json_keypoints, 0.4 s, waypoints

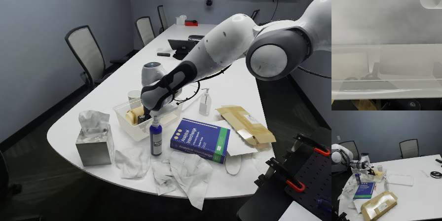R 728 183 4, 5 1 -100, -4 100 0, 82. Camera 133 578 614, 63 -52 -57, -62 -78 2
{"arm": {"points": [722.5, 182.4, 123.9, 730.6, 131.9, 3.8, 726.0, 234.3, 4.2]}}

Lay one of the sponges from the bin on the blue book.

{"arm": {"points": [721.8, 183.0, 128.9, 729.1, 145.3, 8.9, 725.7, 222.1, 9.1]}}
